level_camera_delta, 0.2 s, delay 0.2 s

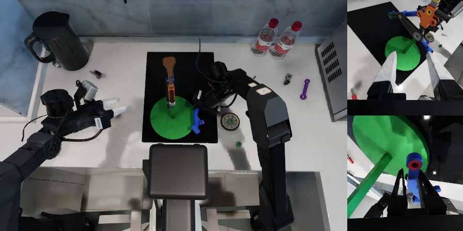R 81 848 314, -48 87 -9, 83 41 -38, 13. L -174 660 265, 74 44 51, 66 -36 -66, 39. Camera 929, -1 95 32, 100 1 0

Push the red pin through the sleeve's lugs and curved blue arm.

R459430474545456558487 L581494485493533480499
